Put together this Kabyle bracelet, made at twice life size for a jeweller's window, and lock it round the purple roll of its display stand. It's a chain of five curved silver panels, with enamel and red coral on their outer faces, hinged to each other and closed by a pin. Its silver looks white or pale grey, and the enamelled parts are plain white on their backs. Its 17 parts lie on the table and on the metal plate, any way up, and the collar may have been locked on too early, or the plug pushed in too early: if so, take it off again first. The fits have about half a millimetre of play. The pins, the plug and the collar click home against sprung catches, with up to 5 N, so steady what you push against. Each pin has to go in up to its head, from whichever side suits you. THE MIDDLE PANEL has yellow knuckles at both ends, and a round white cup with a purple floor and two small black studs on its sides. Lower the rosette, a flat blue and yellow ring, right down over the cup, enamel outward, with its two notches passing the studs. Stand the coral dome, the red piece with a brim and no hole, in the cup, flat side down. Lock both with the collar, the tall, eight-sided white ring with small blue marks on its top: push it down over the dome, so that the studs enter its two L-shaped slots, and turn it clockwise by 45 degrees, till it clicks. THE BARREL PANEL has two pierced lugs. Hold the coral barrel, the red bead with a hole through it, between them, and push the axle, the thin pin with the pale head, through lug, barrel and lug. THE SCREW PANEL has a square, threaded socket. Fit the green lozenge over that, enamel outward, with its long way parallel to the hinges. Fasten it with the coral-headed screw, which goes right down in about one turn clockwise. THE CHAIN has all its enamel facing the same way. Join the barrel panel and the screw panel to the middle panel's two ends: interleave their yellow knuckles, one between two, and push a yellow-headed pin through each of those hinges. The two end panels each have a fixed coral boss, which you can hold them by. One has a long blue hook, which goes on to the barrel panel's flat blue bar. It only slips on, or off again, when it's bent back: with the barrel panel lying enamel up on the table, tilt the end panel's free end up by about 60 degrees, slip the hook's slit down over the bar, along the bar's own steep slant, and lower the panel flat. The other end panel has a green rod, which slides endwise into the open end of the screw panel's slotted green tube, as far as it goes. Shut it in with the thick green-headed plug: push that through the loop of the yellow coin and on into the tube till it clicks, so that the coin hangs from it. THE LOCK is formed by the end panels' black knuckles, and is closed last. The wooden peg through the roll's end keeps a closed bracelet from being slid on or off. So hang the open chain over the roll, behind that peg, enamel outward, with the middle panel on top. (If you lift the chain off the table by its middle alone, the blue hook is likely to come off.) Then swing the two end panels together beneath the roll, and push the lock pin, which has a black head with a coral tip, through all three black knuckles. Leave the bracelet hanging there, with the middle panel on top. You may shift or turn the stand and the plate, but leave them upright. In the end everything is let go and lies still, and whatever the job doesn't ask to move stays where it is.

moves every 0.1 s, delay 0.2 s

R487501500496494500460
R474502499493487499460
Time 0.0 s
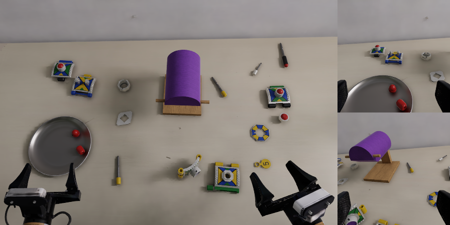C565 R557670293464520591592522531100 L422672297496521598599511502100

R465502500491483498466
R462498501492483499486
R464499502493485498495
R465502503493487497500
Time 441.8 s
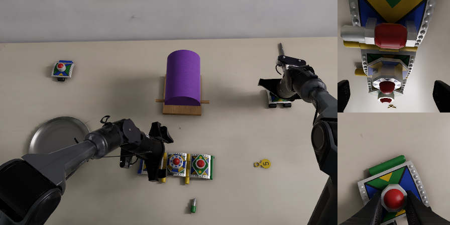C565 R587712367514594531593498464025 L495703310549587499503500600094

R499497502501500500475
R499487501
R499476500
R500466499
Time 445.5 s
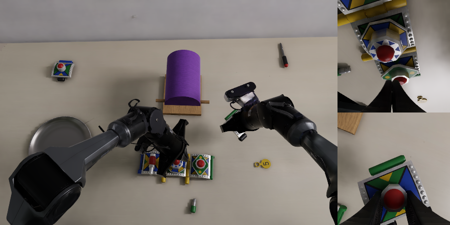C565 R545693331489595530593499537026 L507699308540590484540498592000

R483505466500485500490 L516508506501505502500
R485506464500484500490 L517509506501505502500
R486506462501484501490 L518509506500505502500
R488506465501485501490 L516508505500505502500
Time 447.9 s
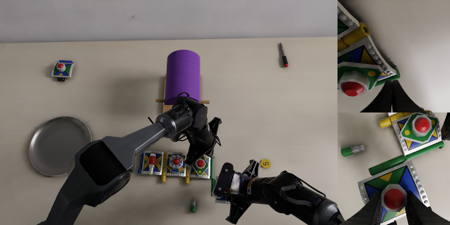C565 R534698285470594518546498589026 L525709314528594482557499582000

R501504498 L503502499
R501504499 L503502499
R501504499 L502502499
R500503499
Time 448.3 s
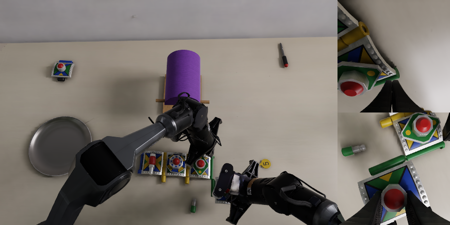C565 R534698285470594518545498589026 L526709314528594482557499582000

R500502499
hold
hold
hold
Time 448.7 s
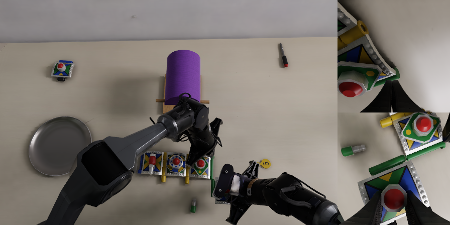C565 R534698285470594518545497589026 L526709314528594482557499582000

R500512498 L500506507
R500520497500501499490 L500511513500501500500
R500521497 L500512513
R499518499 L498512512
R499515502 L498509511
R499514502 L498508509
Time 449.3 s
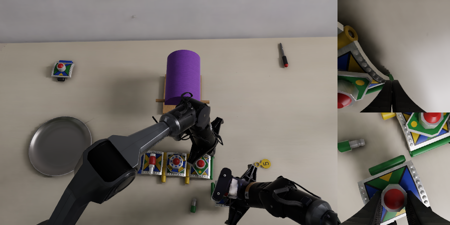C565 R534705284472594518546497589026 L527713316527594481558500582000

R500512502 L498506508
R500509502 L498505507
R500507504 L499504503
R501505507 L498503500
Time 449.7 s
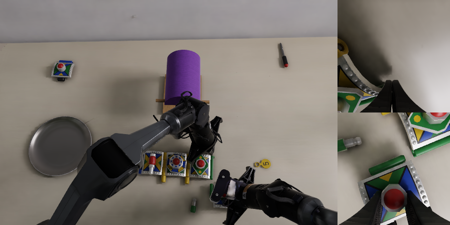C565 R534709284471594518546498589026 L527716318527594481558500581000

R502505508 L498502497
R502504508 L498503497
R501502506 L499501498
R500500504
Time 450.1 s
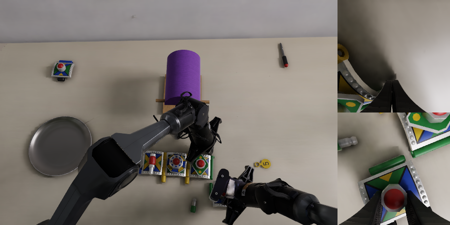C565 R534711285471594517546498589026 L526717318526595480558501581000

R500499503
R500499503
R500499503
R499499502
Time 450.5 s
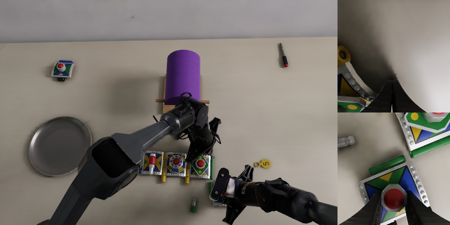C565 R534711286471594517546498589026 L526717318526595480558501581000

R499499502
R499499502
R499499502
hold
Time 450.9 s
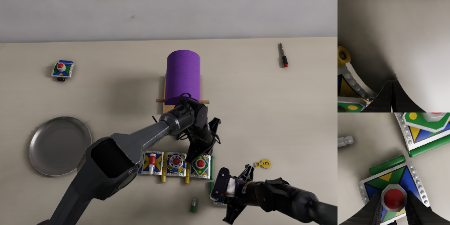C565 R534711286471594518546497589026 L526717318527595481558500581000

hold
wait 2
R501499503
R501499506501501500490
R501500505
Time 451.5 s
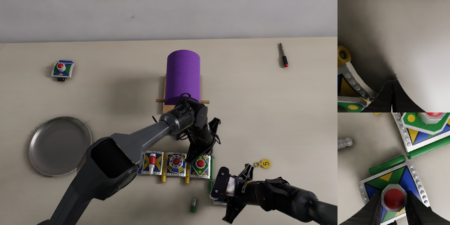C565 R534711287471594518546497589026 L526717317527594481558500581000

R501501503
R500501502
R500501502
R500500502
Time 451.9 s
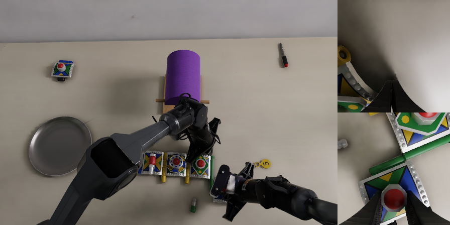C565 R535711288471594519547497588026 L526717318527594481558500581000

R500499502
R500499502
R500498502
R500499502
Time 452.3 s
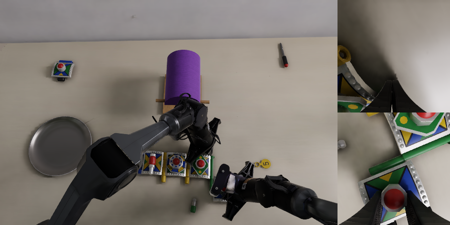C565 R534711289471594519547497588026 L526717318527594481558500581000

R500500502
R500501501
R500501501
R500500501
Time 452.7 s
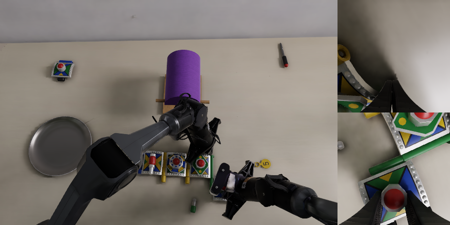C565 R535711289471594519547496588026 L526717318527594481558500581000

R500499502
hold
R500499501
R500499502
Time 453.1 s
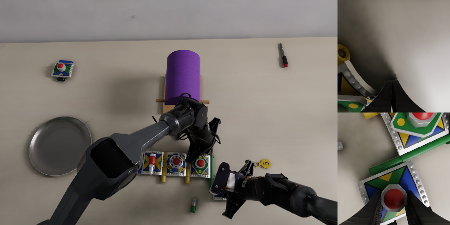C565 R535711290471594519547497588026 L526717318527594481558500581000

R500500503
R500500503
R500500503
hold
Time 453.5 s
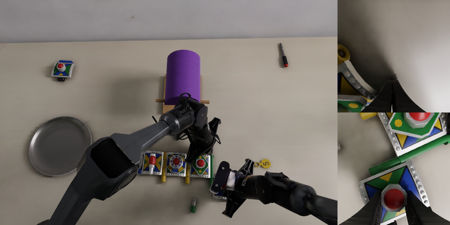C565 R535711291471594519547496588026 L526717318527594481558500581000

hold
hold
hold
R500499506500498500490 L499500500499499500500
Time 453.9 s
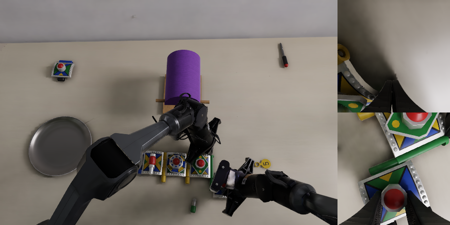C565 R535711291471594519547496588026 L526717318527594481558500581000

R501498512501497500490 L499500500499498500500
R501498516502497500490 L499501498
R501498517503499500490 L500501496498499501500
R500497517503500501490 L499502494
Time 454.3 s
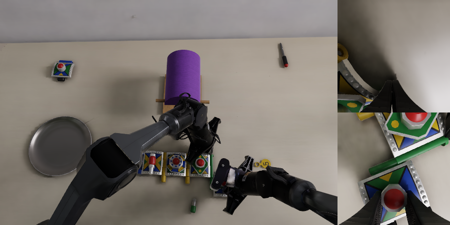C565 R535711293471594518544497590026 L526717318528594482557499582000

R500497518503501501490 L499502493
R500496520503502501490 L499502491497501502500
R500496521504502501490 L499503490497501502500
R501496522504502501490 L499503490497501502500
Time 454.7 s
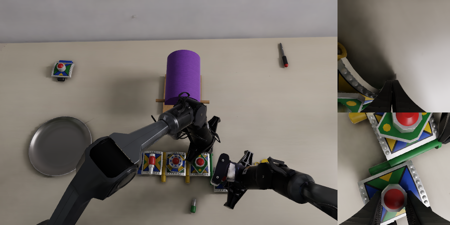C565 R535711296470594517543497590026 L526717319528594482556499583000

R501496522504502500490 L499503490497501502500
R501496522504503500490 L499503490497501502500
R501496522504503500490 L499503490497501502500
R502496522505503500490 L499503490497501502500
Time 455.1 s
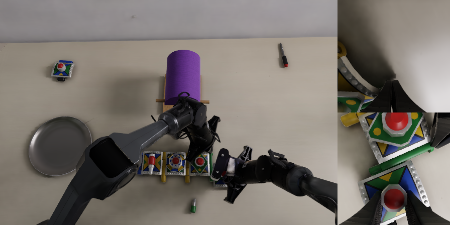C565 R535711300470594517543497590026 L526716319528594483556499583000

R502496522505502500490 L499503491497501502500
R502496521505502500490 L499503493498501501500
R502496521504501500490 L498503495
R502496517504501500490 L498503497
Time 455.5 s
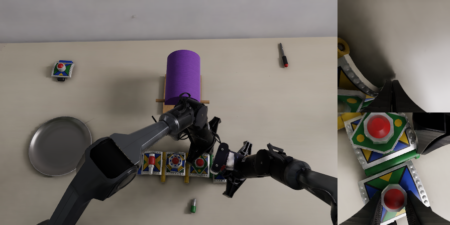C565 R535711304470594518544497590026 L526716317528594481556500583000

R502496513504500500490 L498502500
R502496513505501500490 L499502499
R502497510504501500490 L499501502
R502498507503501500490 L499500505501499500500
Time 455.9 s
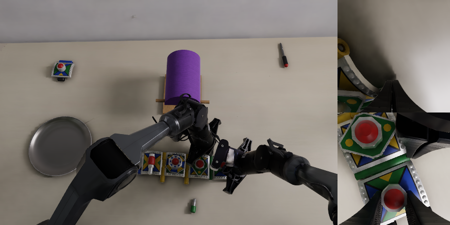C565 R535711305470594517543498590026 L526717317527594480556501583000

R502498506 L499500506
R502499503502501499490 L499499508502499499500
R502500501501501499490 L499499510
R502500501 L499499510
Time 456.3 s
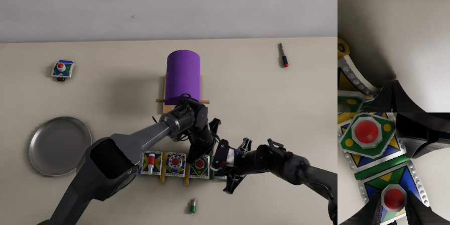C565 R535711305470594517543498590026 L526717317527594480556501583000

R502500501 L499499510
R502500501 L499499510
R502500501 L499499510
R502500501 L499499510
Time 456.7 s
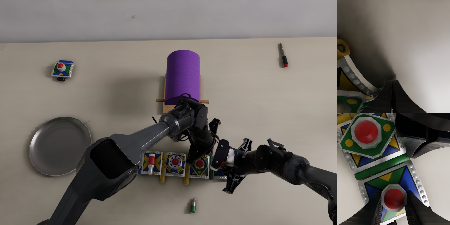C565 R535711305470594517544498590026 L526717317527594480556501583000

R502500501 L499499510503499499500
R501500502 L500499509
L501499507
L501499507
L501499506
L501499505
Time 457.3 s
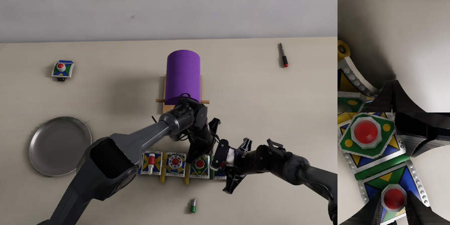C565 R536711305470594518544497590026 L526717317527594480556501583000

L501499503
L501499503
hold
hold
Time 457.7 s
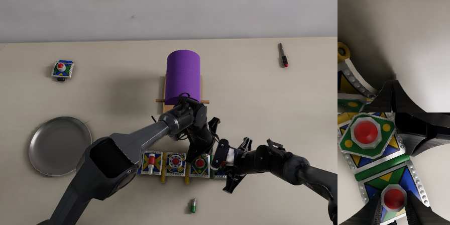C565 R536711306471594518544496590026 L526717318527594481556500583000

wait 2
R501500499499500500523 L496492501
R501500499499500500523 L491484501
R500490496499500500519 L492486500
R500482492 L494489499
R499479490 L495495496
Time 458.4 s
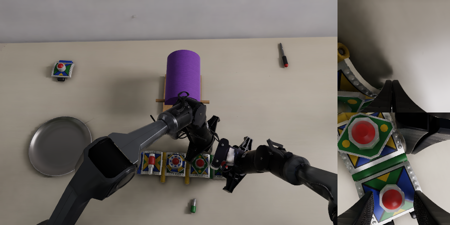C565 R536710307471594520545494589047 L525714320529594483556498583000

R498485491497499500500 L496498495
R497486493 L496498495
R496487493 L496498496
R496486494 L497498496
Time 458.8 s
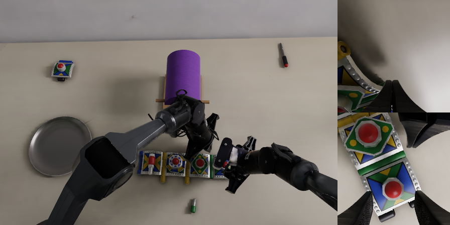C565 R537705305472594520546495589047 L525713320529594483556497583000

R496488494 L498499497
R497488494 L498499499
R497489495
R496489495
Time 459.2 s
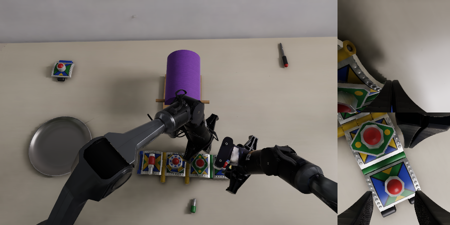C565 R537702304471594520546495589047 L524713319528594482556499583000

R496490495
R497493496
R497496496
R497497497
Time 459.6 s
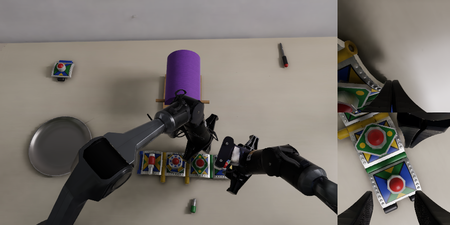C565 R537699303471594520546495589047 L524713319528594482556499583000

R497497497
R497497497
R497497498
R498498498
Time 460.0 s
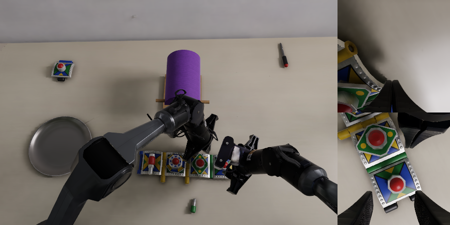C565 R536699303471594520545495589047 L524713319528594482556499583000

hold
hold
hold
hold
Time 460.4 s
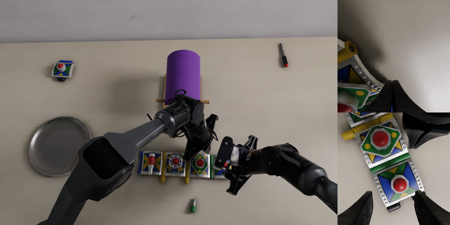C565 R536699302471594518545497589047 L524713319528594482556499583000

R508492503500507501540
R516484506499514502540
R523478508499520502537
R527478507499522502518
R528478505499523502507
